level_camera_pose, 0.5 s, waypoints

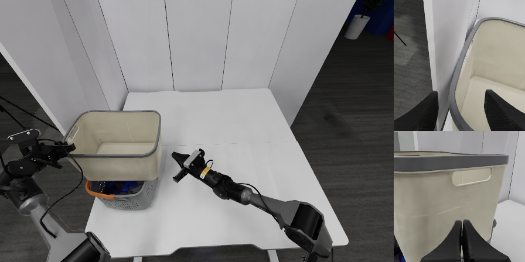R -83 629 452, -80 1 60, 60 -1 80, 0. L -487 538 422, -20 52 83, 95 -11 29, 44. Camera 968, 0 73 68, 100 0 0
R479657363420501560560499580000 L378634355480552583595489529044

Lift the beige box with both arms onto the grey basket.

R483656362422502562562499578000 L379631352480548586596491528045
